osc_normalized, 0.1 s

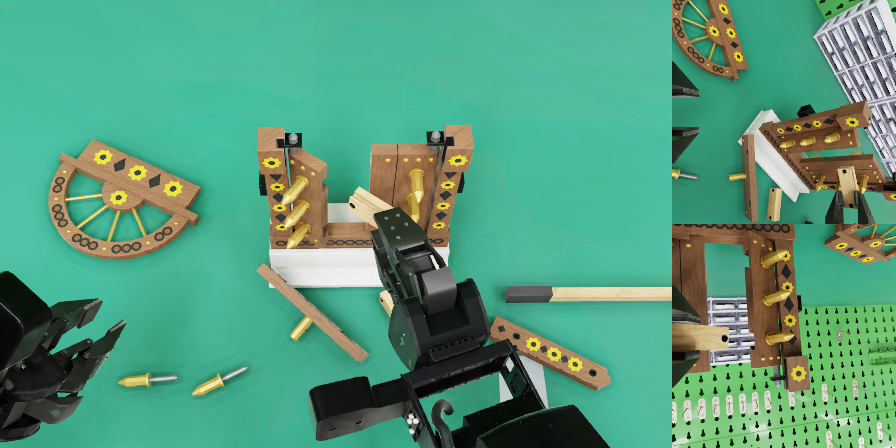R 510 9 185, 93 36 -5, 8 -7 99, 21. L 412 266 184, 71 -41 -58, -62 -76 -22, 23. Camera 140 55 832, 50 0 -86, 1 -100 0

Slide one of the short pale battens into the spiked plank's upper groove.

[0.014, 0.020, -0.001, -0.018, -0.012, 0.000, 1.00, 0.000, 0.000, 0.000, 0.000, 0.000, 0.000, 0.54]
